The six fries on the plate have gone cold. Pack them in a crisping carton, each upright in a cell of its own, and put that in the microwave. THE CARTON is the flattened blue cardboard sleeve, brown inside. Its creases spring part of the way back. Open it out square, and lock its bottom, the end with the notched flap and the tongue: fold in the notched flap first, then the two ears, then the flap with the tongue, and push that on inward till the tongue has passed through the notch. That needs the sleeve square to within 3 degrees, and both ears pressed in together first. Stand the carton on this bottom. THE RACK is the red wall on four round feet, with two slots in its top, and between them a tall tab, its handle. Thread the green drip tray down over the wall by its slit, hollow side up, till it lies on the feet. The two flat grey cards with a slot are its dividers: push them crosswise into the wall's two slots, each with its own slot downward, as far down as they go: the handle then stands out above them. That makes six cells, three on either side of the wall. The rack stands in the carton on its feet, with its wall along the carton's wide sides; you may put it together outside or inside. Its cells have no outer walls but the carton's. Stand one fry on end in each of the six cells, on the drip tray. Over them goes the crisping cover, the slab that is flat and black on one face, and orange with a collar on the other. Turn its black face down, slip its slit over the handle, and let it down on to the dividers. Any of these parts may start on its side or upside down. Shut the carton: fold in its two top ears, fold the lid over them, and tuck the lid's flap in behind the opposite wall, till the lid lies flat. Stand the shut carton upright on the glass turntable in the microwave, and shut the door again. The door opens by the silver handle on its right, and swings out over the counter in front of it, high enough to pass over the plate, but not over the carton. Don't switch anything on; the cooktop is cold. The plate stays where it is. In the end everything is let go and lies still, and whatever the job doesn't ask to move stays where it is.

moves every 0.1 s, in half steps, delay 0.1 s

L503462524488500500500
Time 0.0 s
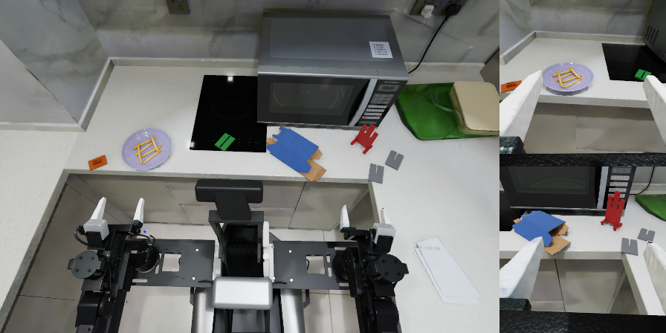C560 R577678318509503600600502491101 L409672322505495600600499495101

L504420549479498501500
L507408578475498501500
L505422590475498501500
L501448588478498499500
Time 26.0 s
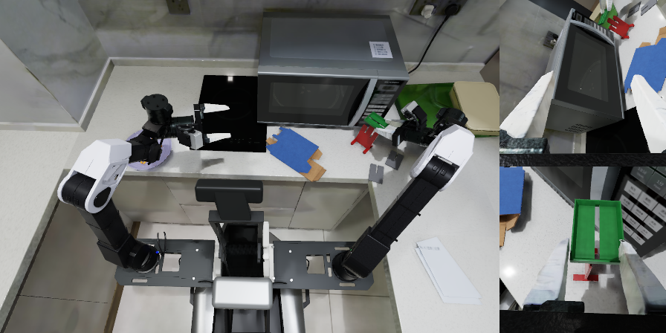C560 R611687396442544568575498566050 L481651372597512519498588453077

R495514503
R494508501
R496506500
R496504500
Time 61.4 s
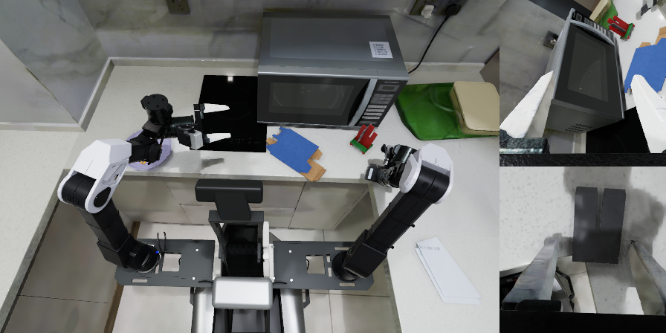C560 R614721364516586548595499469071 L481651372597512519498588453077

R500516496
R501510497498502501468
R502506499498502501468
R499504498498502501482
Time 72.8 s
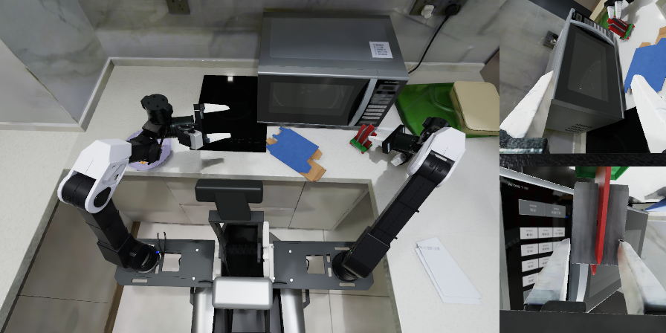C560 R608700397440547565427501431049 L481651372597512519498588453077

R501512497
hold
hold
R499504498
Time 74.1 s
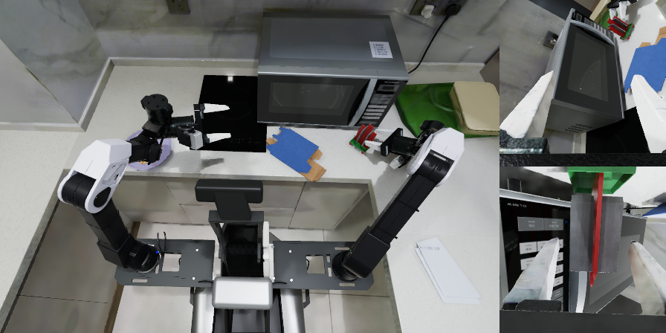C560 R608704396440549563427499432071 L481651372597512519498588453077

R519470482
R530458475
R533450473
R533436473
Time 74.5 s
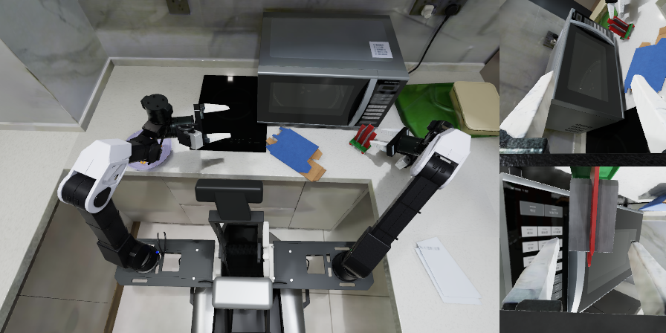C560 R610699393439548563428499431071 L481651372597512519498588453077

R531426474
R521450485
R511480496
hold
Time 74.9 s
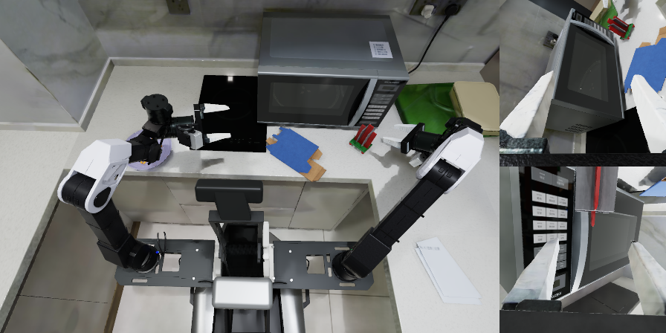C560 R616687388440548564427500431071 L481651372597512519498588453077

hold
hold
R488502503507492489500
R477500504514482477500
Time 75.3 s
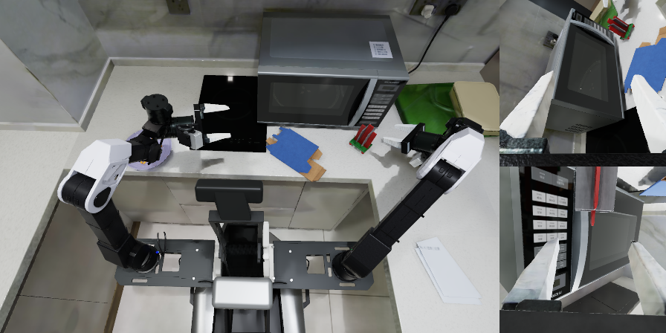C560 R616687388440548564428502431071 L481651372597512519498588453077

R467498503517478474505
R467496503518478475505
R469500502518478475506
R469502502517478474500
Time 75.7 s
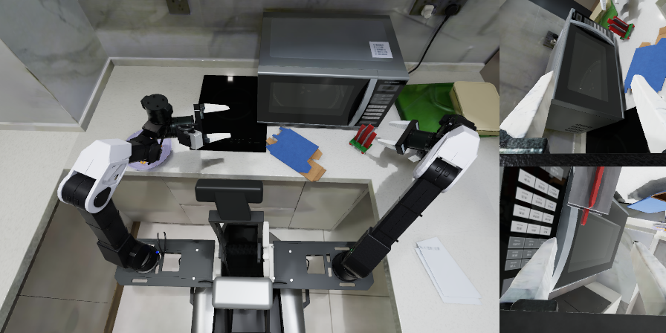C560 R611687389439551561441523423076 L481651372597512519498588453077

R466502502517478474500
R466500502518478475500
R468502501518478475505
R469502500518476475505
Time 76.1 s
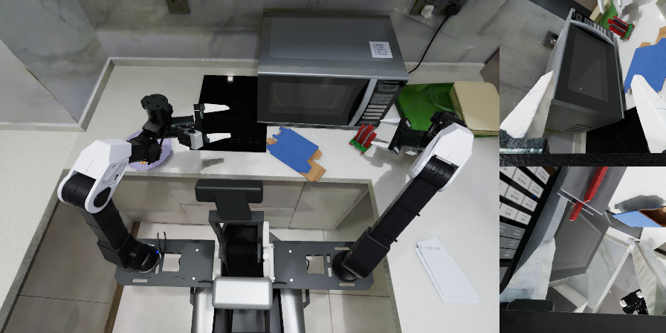C560 R605688389439554558460542419080 L481651372597512519498588453077

R468502498518476475505
R468504498519478477500
R467504496519478477505
R467504496518476475500
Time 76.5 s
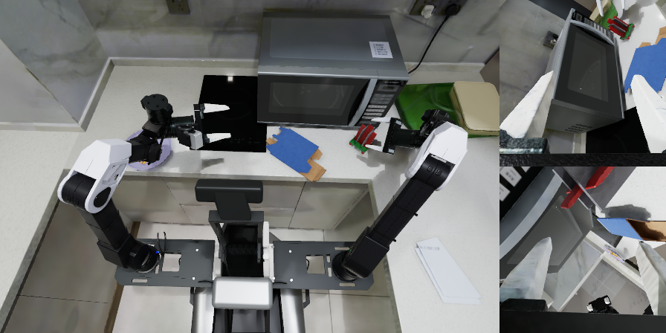C560 R600689389439556556479557421085 L481651372597512519498588453077

R467504496520476474500
R467504496521476476500
R468506493519476477505
R470506492519476477505
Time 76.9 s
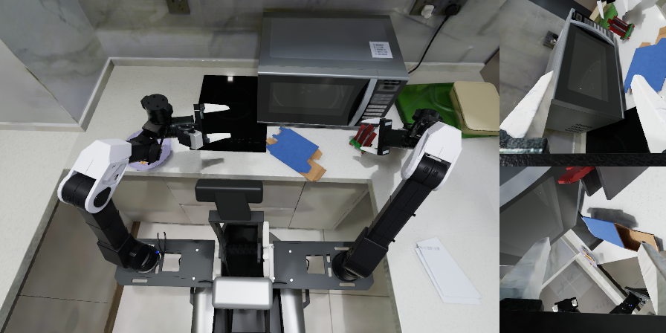C560 R594691389440559554503570428089 L481651372597512519498588453077

R470506492519476477506
R470506492519476477500
R469506491519476477500
R469506491520476479500
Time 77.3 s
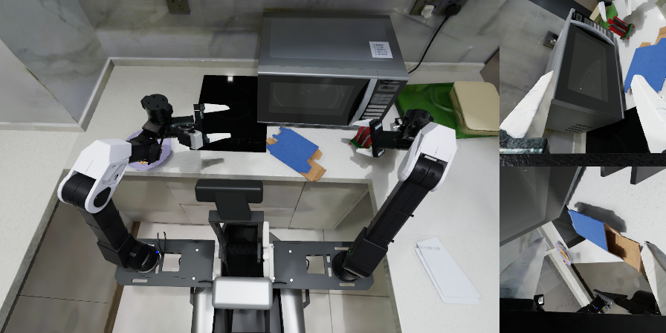C560 R588693387440561552530577444096 L481651372597512519498588453077

R469506491520476479500
R471508490519476477500
R470508488519476477500
R470506488518476480500
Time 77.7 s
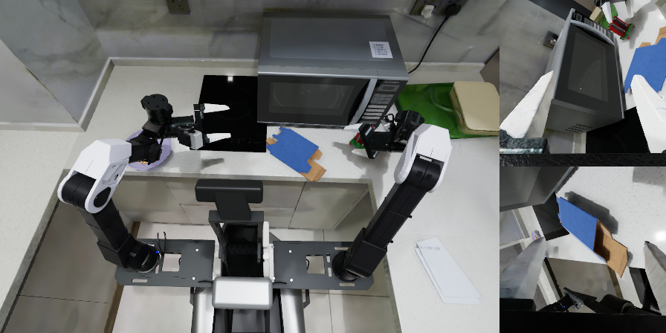C560 R583695385441563550551577462096 L481651372597512519498588453077

R471508487520474479500
R471508487520474479500
R471510487518476480500
R471510487520476479500
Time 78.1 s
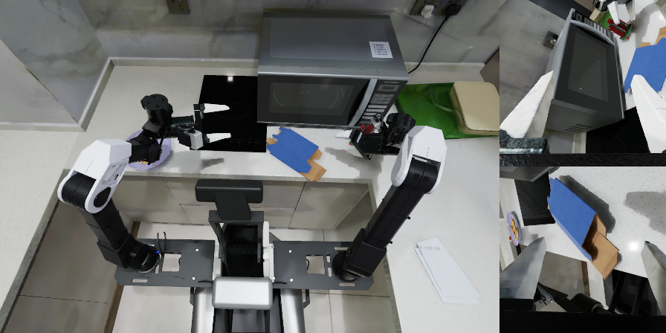C560 R578697383442565549567572484096 L481651372597512519498588453077

R472510484520476479500
R474508483520474479500
R474508483520474479500
R474510483518476480500
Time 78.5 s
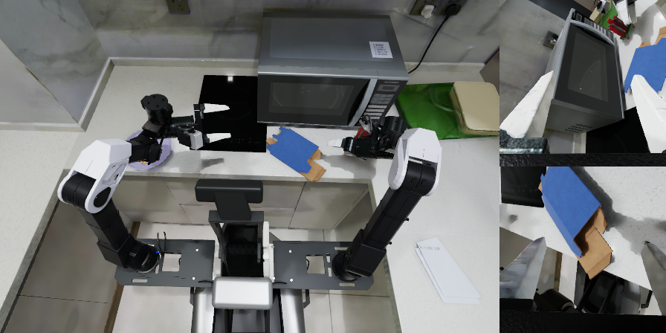C560 R573700381443567548578562507096 L481651372597512519498588453077

R473510481518476480500
R474510483520474479500
R475510482520474479500
R475512482520474479500
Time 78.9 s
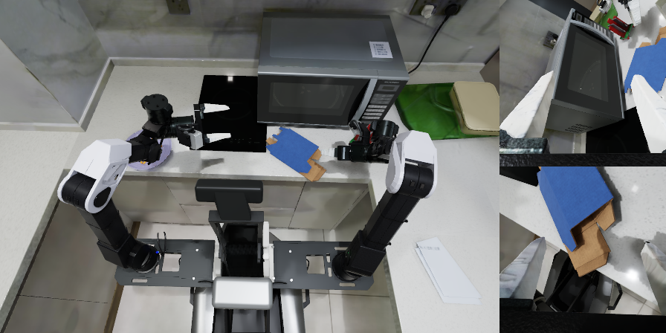C560 R568702378444568547583547530096 L481651372597512519498588453077

R476512479519474482500
R476512479519474482500
R476514479518476480500
R476514479518474480500
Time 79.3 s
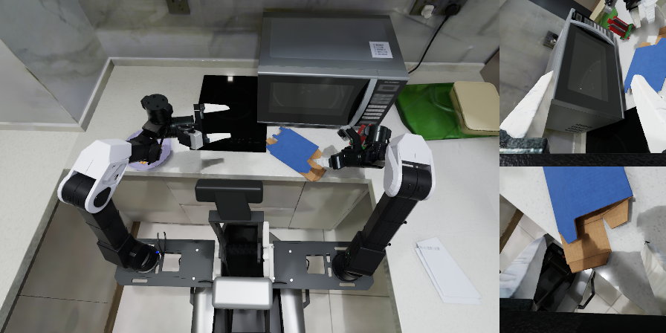C560 R564705374445569547581529551096 L481651372597512519498588453077

R478512478519476482500
R483510482517480485500
R485510483512484488500
R490508487510488489500
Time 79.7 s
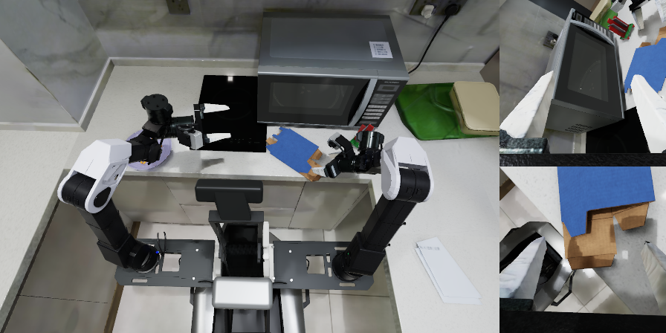C560 R561707371446570546574514566096 L481651372597512519498588453077

R490508487508488490500
R491508489508488490500
R491510489508488490500
R492508491508490493500
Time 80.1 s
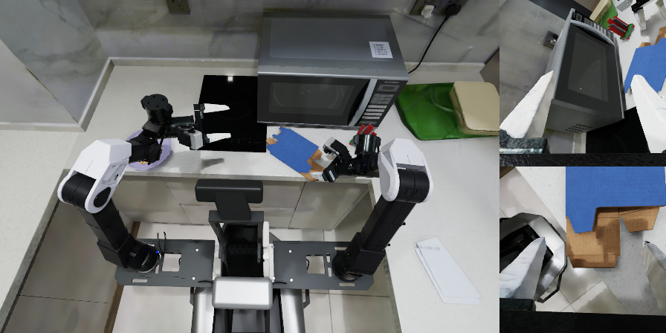C560 R559709369446570546568503574096 L481651372597512519498588453077

R494504494504496495500
hold
hold
hold
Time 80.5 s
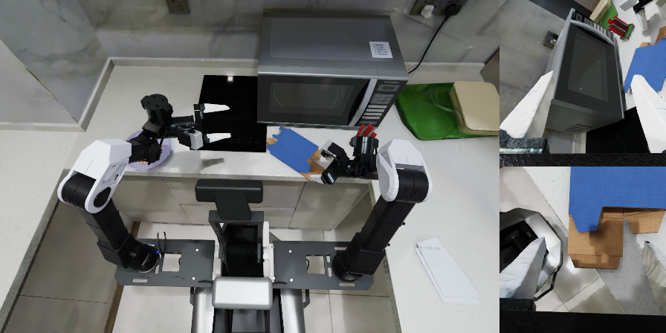C560 R558710368447571546565500576096 L481651372597512519498588453077

hold
R497522507
R494540510
R493544504
R494544501495500503500
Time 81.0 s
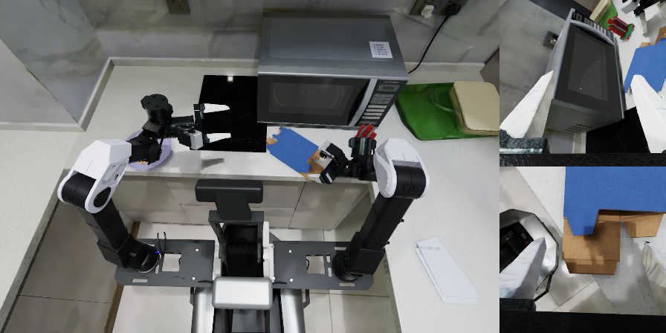C560 R557712370447570549565497576096 L481651372597512519498588453077

R493536504
R494534501
R496530500
R496524500
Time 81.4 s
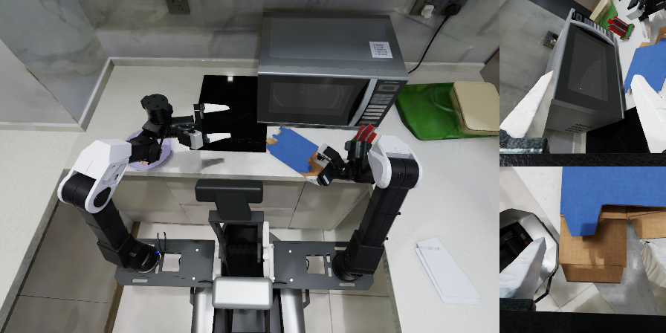C560 R556718371447570548565498576096 L481651372597512519498588453077

R497518499
R499516498
R499518498
R499520498
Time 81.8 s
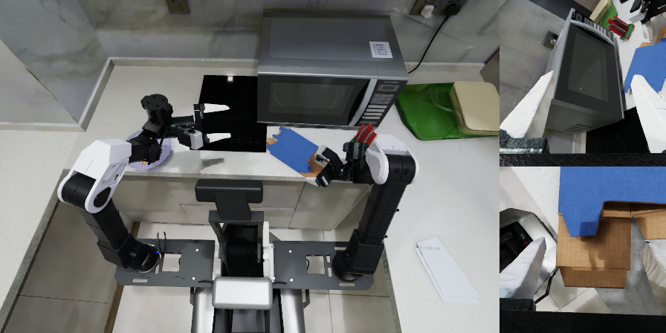C560 R556721372446570548565498576096 L481651372597512519498588453077

R500518496
R500512496496500500470
R499506498497500499470
R500502500498500501483
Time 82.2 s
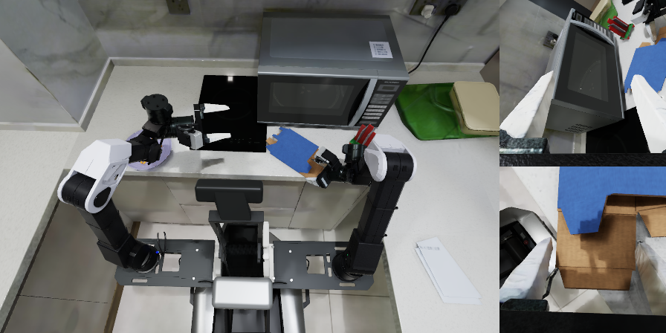C560 R556723371446570547565499576081 L481651372597512519498588453077

R499504498498500501490
R499504498498500501490
R500504500498500501490
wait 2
R501504497
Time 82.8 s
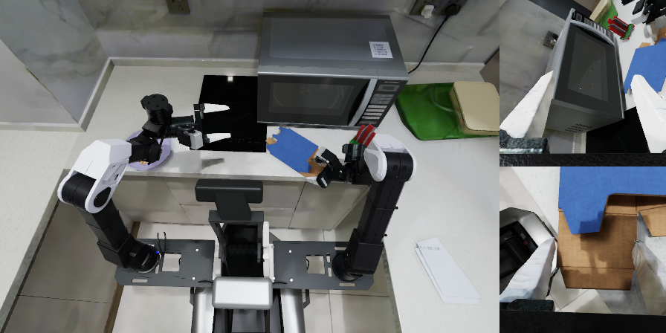C560 R556723371446570547565499576078 L481651372597512519498588453077

hold
R501482497500496500490
R502462499500494500490
R506464499502480499490
R511470507509468499490
R515480514507466500490 L505520509483496503505
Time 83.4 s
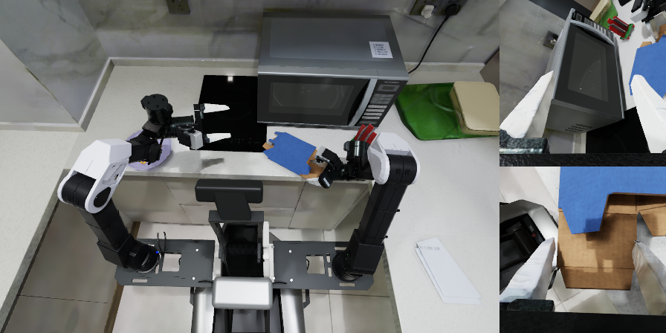C560 R556720369441571538555501583078 L481651372597512519498588453077

R514490512503466501490 L508538516469494507505
R510494513503466501490 L510548517463494508507
R507496512502466499490 L513552518461492509505
R499496514502466499490 L513552518461492509507
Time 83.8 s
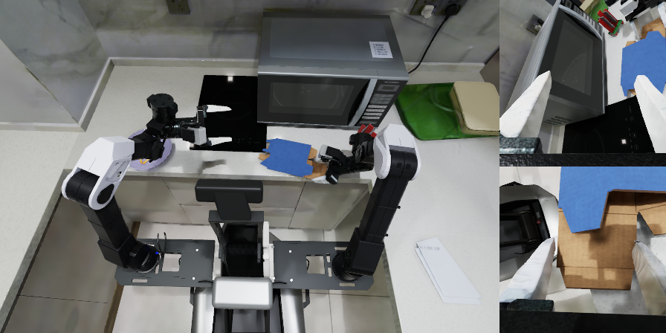C560 R557719369433571522531500595078 L482657374596520520498577436085

R491496517501466502490 L513548518461494509505
R464496526501470502490 L513548518463494508506
R441498533503476501490 L513548518463494508500
R449498524504484500490 L509532511475496505500
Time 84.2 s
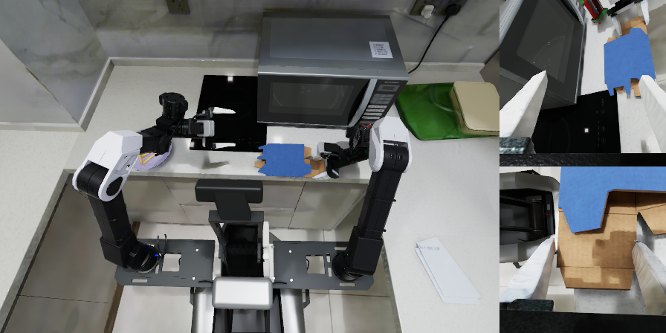C560 R556719371430571508513502599078 L484666377594530519497559420092

R448498522503484501490 L507532512478496506505
R439494527503482501490 L510538513469494507505
R452494524505486501490 L509530511477496504500
R448496522504484502490 L509536511476496507500
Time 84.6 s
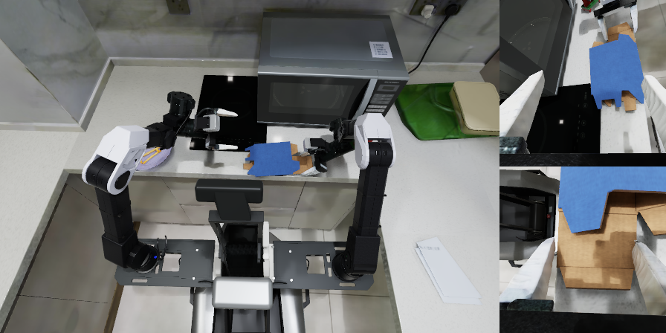C560 R543719376430571499499501600078 L485673380591538515499540409098

R439496527503482501490 L510540513469496507500
R450496525504486500490 L509530511477496504500
R450504518503486501490 L510536513475496505500
R448506522503484501490 L511542514467494508500
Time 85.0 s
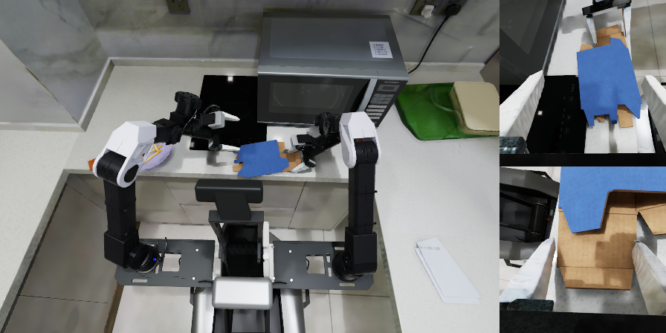C560 R534719380430571492490501599078 L487680382589544511501524403098

R462518518505488501490 L513548518463494508500
R479530508503494501490 L512554516461494509500
R495520503 L513552518461494509500
R499504503 L513550518460494507500
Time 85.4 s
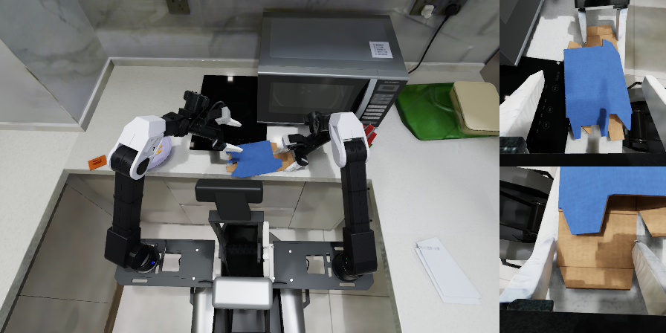C560 R528723382430570488484501599078 L488689386586551503505498400098

R502500503 L512546516465494507500
R502500503 L510540513471496506500
R502500503 L511530510477498504500
R502500503 L509518507486498504500
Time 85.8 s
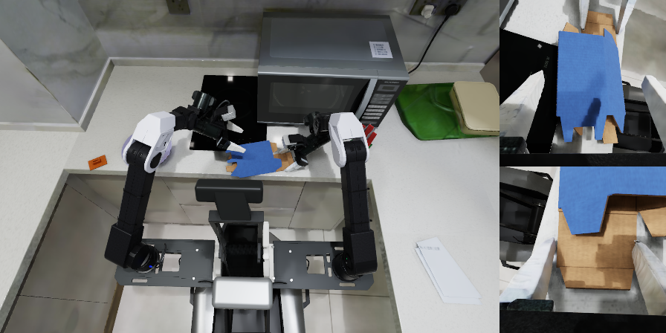C560 R528723382430570488484501599078 L490696388584554495509477403098

L506514506488498503500
L505514504488498503500
L506516506488498503500
L505518504488498503500
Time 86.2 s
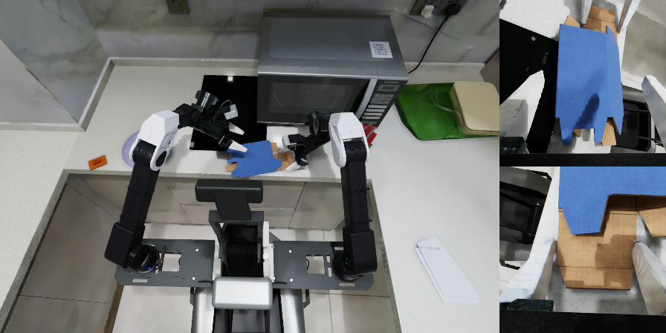C560 R528723382430570488484500599078 L491700390583556491512467406098

L505518504488498503500
L505516504488498503500
L504512502491500501500
L503508501
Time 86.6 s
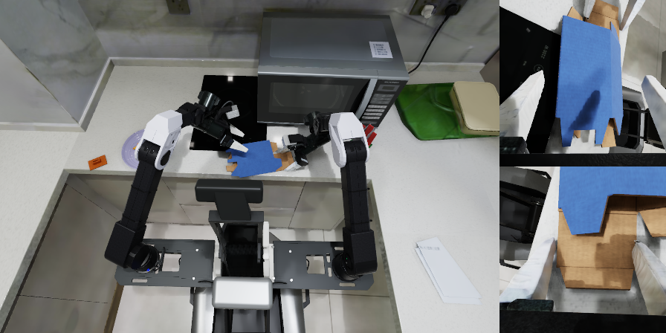C560 R528723382430571489484500599078 L491703391582556488514460409098

L503504501
hold
hold
hold
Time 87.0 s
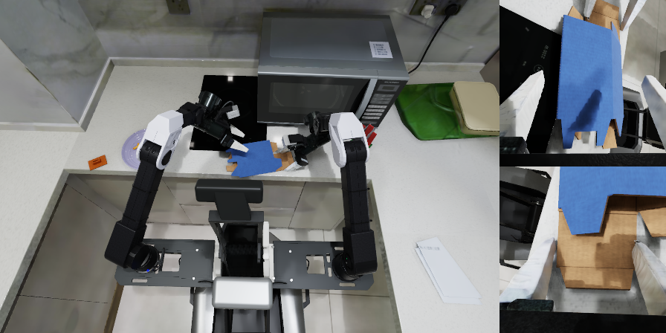C560 R528723382430571489484500599078 L491703391582556487514460410098

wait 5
L502522499498498501500
L500544500497496499500
L501550490
L499546482496496500500
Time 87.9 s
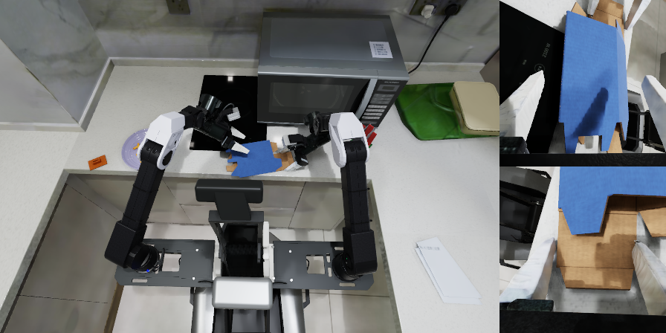C560 R528723382430571489484500599078 L492708391582555488515459410098

L503522475
L504506467
L506482471504500500500
L505476474507500500500
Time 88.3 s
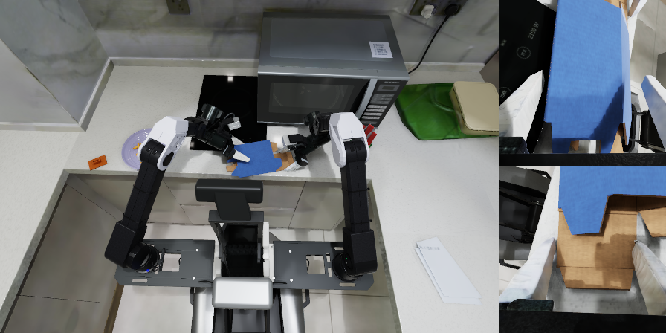C560 R528723382430571489484500599078 L492713386582555488516456412098

L503476475507500500500
L505476469504502500500
L506484466515502502500
L507492465524500505500
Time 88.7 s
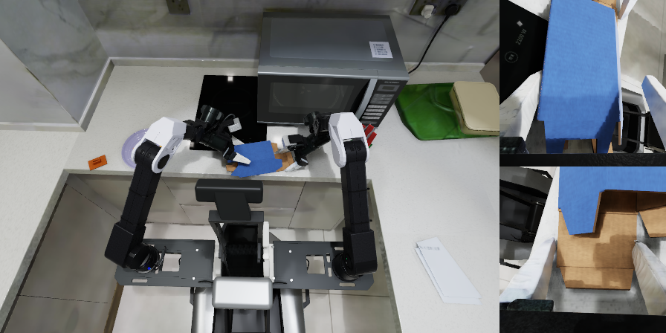C560 R528723382430571488483500599078 L493709382582557492517463409099

L506496459529502506500
L504500460529502506500
L503500470518502503500
L499506479513502502500
